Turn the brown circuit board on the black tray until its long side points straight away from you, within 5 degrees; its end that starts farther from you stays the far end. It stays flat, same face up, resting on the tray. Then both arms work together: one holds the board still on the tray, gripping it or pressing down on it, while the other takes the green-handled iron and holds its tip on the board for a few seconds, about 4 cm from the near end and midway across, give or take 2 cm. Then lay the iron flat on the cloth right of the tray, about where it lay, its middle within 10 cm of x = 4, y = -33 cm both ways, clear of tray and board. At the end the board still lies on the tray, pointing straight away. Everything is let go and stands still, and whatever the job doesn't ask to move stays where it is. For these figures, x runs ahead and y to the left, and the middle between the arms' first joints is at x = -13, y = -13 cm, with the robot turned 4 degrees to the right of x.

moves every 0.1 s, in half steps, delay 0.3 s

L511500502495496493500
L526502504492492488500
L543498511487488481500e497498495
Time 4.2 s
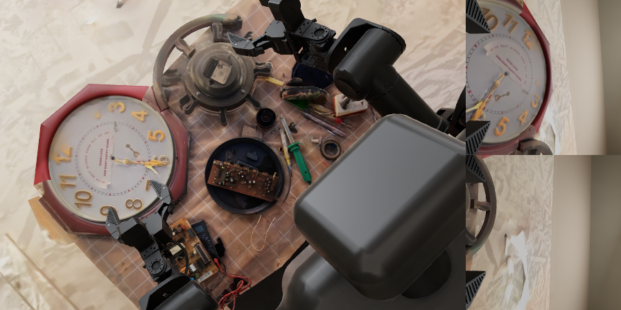C580 R502735370434555551561501579108e607698280 L436765272452556568582501557108e515695166

L556502512483486474500e491500498
L562496517483490474495
L559492520486488474495
L557494521486486474494
L552494519483484474500e506520553
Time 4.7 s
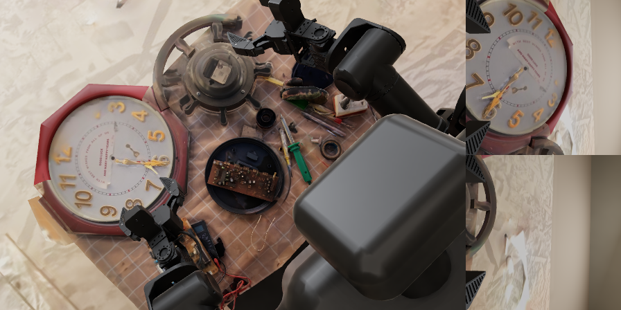C580 R502735370434555551561501579108e607698280 L445767272456571555576496565108e516695167

L551496518483484474500e504520559
L549498517483486477500
L552504517483484474500
L549508514483484474500
L545516510483486474494
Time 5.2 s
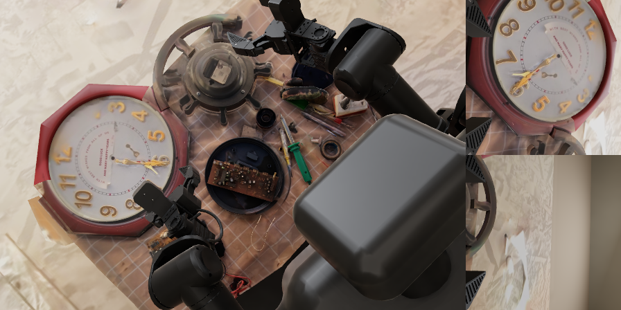C580 R502735370434555551561501579108e607698280 L462768275471589535563490577102e519700180

L549518511481486473494
L550520512480484474493
L552520514481486476500
L555522514481486473500e469506529
L555522514481486473500e468506530
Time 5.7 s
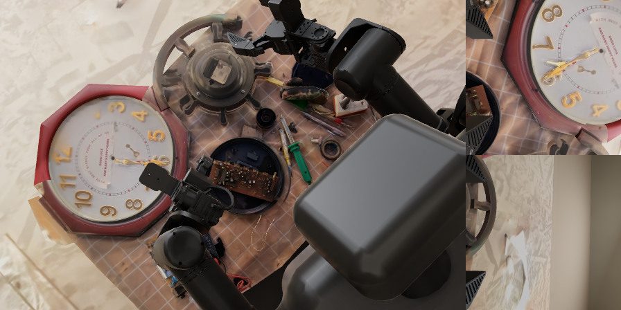C580 R502735370434555551561501579108e607698280 L474771277488598518550490586097e515703191

L547522510483488477500
L542518510486490480500
L535514509489490482500e367494476
L511514494488498495500e401492485
L517508502494500495495
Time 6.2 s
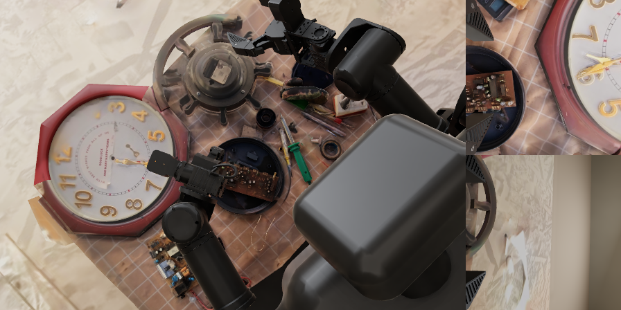C580 R502735370434555551561501579108e607698280 L489776282513599503534492594094e506704197

L519506506494498492495
L516506503494496492495e469496510
L511506502494498495500
L511506502494498495500
L513506503495496493500
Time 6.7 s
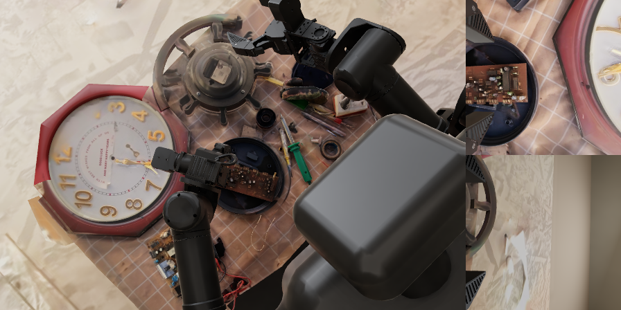C580 R502735370434555551561501579108e607698280 L493778281520598496530497595090e491703196

L511506502495496493500
L507504501e478494504
Le480496501
hold
hold
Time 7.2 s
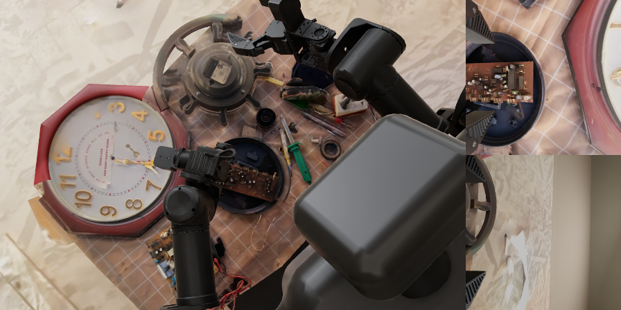C580 R502735370434555551561501579108e607698280 L496779281525597493527500596089e487702198

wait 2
L502516507
L504532511
L503540508
L503538505e473492516
L501528501499502501500e467490511
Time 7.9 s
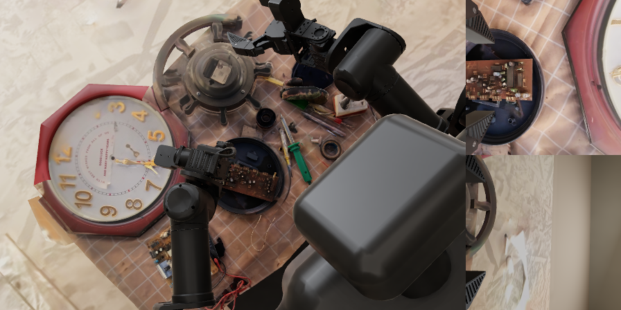C580 R502735370434555551561501579108e607698280 L496783283525597493527500596089e484701200

L496522496
L501520499
L500520497
L500516500e482494505
L500514500e479492506
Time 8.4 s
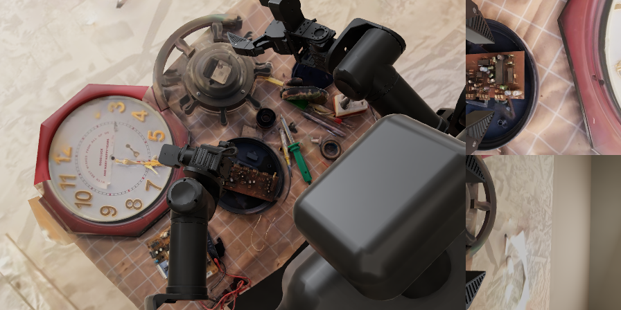C580 R502735370434555551561501579108e607698280 L497789284525597493528500596089e481700203

L494516498
L499516499
L501510499500500500460
L503504500500500500460
L501502499500500500463
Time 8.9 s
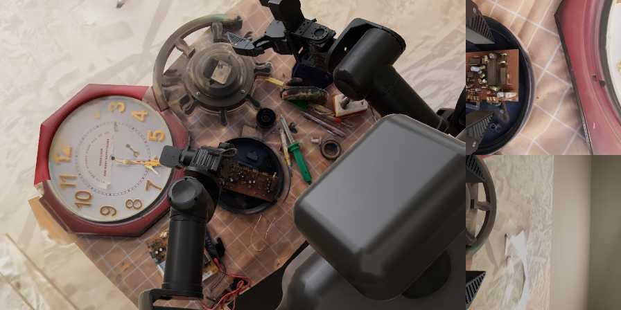C580 R502735370434555551561501579108e607698280 L496793283525597493527500596089e479700204

L500500500500500500474
L500500500500500500474
L500500500500500500474
L501502499
hold
